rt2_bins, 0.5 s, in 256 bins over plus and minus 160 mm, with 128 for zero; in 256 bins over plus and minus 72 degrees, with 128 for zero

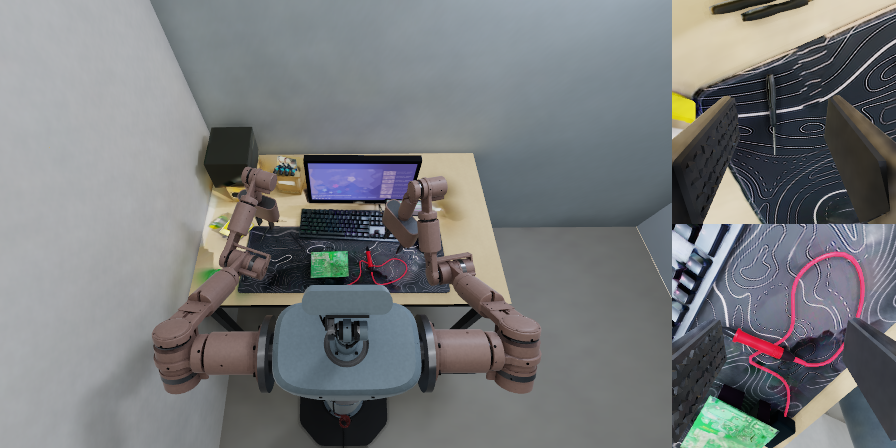R 449 -188 139, -4 7 -100, -83 -56 -1, 65. L 579 312 68, 1 0 -100, -38 -92 0, 47. Camera -154 14 1321, 50 1 -86, -1 -100 -1

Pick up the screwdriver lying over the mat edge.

0 124 222 142 135 135 66 121 132 130 121 128 127 128 112
